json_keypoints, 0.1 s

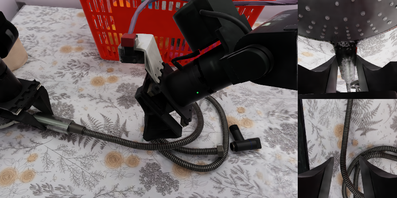R 211 28 107, -5 73 -68, 98 -11 -18, 45. L 245 276 28, 1 -9 -100, 97 -23 3, 31. Camera -7 18 455, 62 4 -78, 9 -100 2
{"right": {"points": [216.4, -59.5, 188.6, 178.9, 31.7, 112.8, 242.6, 24.5, 100.8]}, "left": {"points": [243.5, 286.5, 147.0, 269.4, 269.9, 28.3, 220.2, 281.4, 26.7]}}

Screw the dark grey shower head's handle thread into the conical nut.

{"right": {"points": [222.5, -117.1, 199.0, 175.7, -17.8, 132.3, 266.4, -23.9, 122.4]}, "left": {"points": [236.3, 284.7, 135.8, 262.5, 260.0, 17.0, 200.6, 273.1, 17.5]}}
